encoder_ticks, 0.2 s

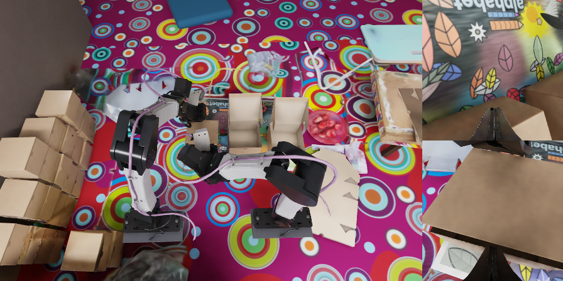R joints 63 94 45 -6 38 39, 258 50 96, 76 13 -64, 19 -98 2, 0. L joints -16 111 72 -23 25 -13, 406 36 80, 28 -52 -81, -24 -85 47, 0. Camera -138 8 919, 46 0 -89, -3 -100 -2
2768,3115,2564,1983,2481,2494,0,1862,3311,2862,1781,2330,1903,0

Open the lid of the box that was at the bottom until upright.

2750,3076,2585,1999,2498,2446,0,1862,3312,2862,1772,2332,1901,0
